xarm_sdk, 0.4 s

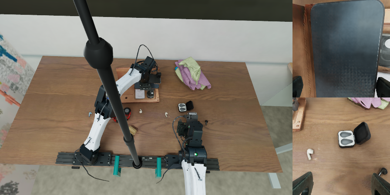R 194 -255 147, 83 -3 -56, -3 -100 2, 63. L 476 -30 101, 36 -14 -92, -93 -7 -36, 80. Camera -152 -36 1001, 49 0 -87, 3 -100 1
right.set_servo_cartesian([194.2, -255.0, 147.1, 178.3, -56.1, -0.1])
right.set_gripper_position(584)
left.set_servo_cartesian([475.7, -30.4, 101.1, -158.9, -8.9, -89.2])
left.set_gripper_position(750)

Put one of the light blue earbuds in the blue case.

right.set_servo_cartesian([194.0, -255.0, 147.1, 178.3, -56.2, 0.0])
right.set_gripper_position(586)
left.set_servo_cartesian([432.5, -26.1, 140.4, -159.6, -8.3, -90.3])
left.set_gripper_position(738)
